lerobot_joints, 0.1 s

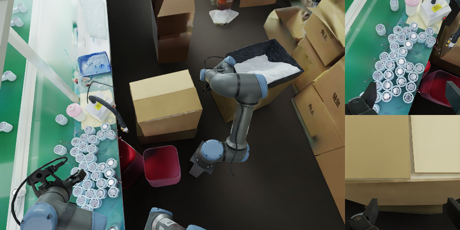R joints -147 -124 -105 -52 125 -109, 317 -757 -19, 39 44 -81, 74 -67 0, 88. L joints -74 -66 -85 -95 72 33, 409 200 549, 45 -19 -87, -38 -93 0, 87. Camera 40 39 1359, 21 -32 -92, -83 -56 0
{"right_j1.pos": -146.7, "right_j2.pos": -123.9, "right_j3.pos": -105.3, "right_j4.pos": -51.6, "right_j5.pos": 124.7, "right_j6.pos": -109.0, "right_grip.pos": 100, "left_j1.pos": -73.9, "left_j2.pos": -66.3, "left_j3.pos": -84.6, "left_j4.pos": -95.4, "left_j5.pos": 72.3, "left_j6.pos": 33.5, "left_grip.pos": 100}

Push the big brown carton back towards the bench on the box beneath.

{"right_j1.pos": -147.5, "right_j2.pos": -118.7, "right_j3.pos": -103.0, "right_j4.pos": -59.3, "right_j5.pos": 124.6, "right_j6.pos": -109.9, "right_grip.pos": 100, "left_j1.pos": -73.9, "left_j2.pos": -66.3, "left_j3.pos": -84.6, "left_j4.pos": -95.4, "left_j5.pos": 72.3, "left_j6.pos": 33.5, "left_grip.pos": 100}
